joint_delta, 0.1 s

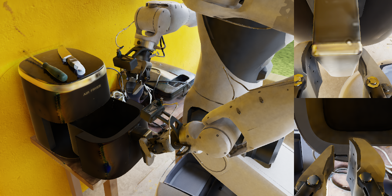R joints -27 -91 1 -93 -25 2 69, 254 214 221, -1 47 -88, 100 3 0, 13. L joints 169 -92 -97 -120 86 -7 15, 125 302 129, 85 5 -52, 5 -100 0, 42. Camera -204 737 619, 52 -68 -52, -80 -61 0

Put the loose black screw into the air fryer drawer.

R503447492566506495486487 L500500500500500500500458
